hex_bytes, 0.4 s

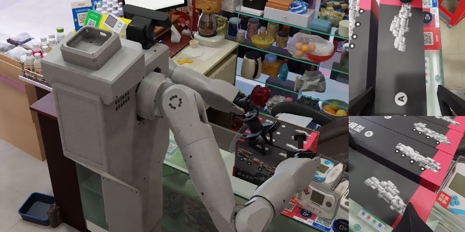R 488 1258 1477, 4 62 78, 100 -2 -4, 0. L 384 1258 1548, 49 82 -30, -54 2 -84, 73. Base. Head 0 55. Camera 1466, 0 58 82, 100 0 0

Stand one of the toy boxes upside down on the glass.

8017FF802800800800FFF7C07F18637FC8077E231D800800800800800
